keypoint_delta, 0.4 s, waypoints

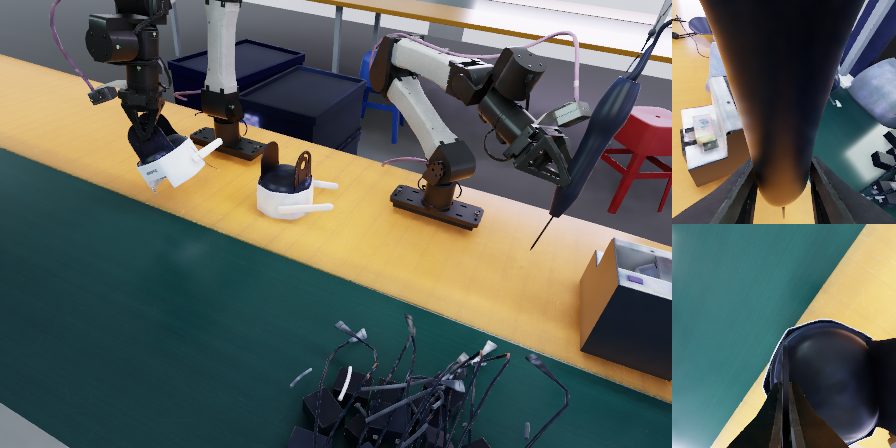R -349 412 843, -9 98 -16, -11 15 98, 3. L 390 345 638, 51 33 -80, -77 -26 -59, 33. Camera 580, 4 58 81, 100 -7 0

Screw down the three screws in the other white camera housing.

R517511540412481529414474521 L539532505564515547510490513
